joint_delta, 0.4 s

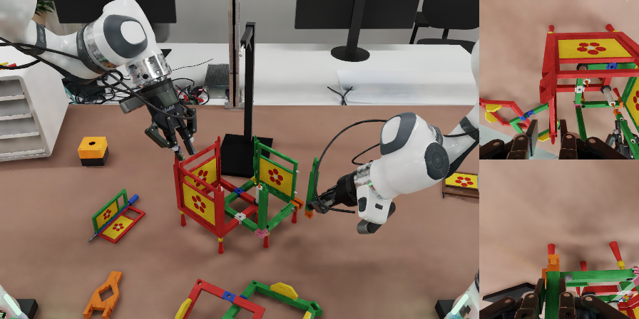R joints 127 -35 -96 -161 -154 151 -59, 287 -198 107, 45 52 -72, -73 68 3, 16. L joints 9 -6 -51 -132 -41 119 -64, 292 117 260, -34 -37 -87, 73 -68 0, 25. Camera -502 0 817, 81 -1 -59, 0 -100 1

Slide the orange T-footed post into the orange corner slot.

R514487488510501479480484 L500500500500500500500501
